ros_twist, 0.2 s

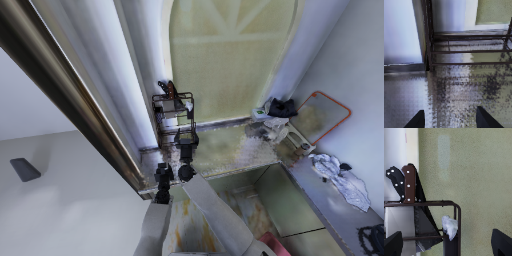R 625 87 434, 94 0 34, 0 -100 0, 72. L 563 224 186, 96 13 -26, 13 -99 -1, 41. Base. Camera 158 60 938, 69 0 -72, 0 -100 0

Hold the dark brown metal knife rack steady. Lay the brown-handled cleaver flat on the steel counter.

right_twist: {linear: {x: 0.000, y: 0.000, z: 0.000}, angular: {x: 0.00, y: 0.00, z: 0.00}}
right_gripper: {position: 0.071}
left_twist: {linear: {x: 0.000, y: 0.000, z: 0.000}, angular: {x: 0.00, y: 0.00, z: 0.00}}
left_gripper: {position: 0.041}
cmd_vel: {linear: {x: 0.042, y: -0.007}, angular: {z: 0.04}}
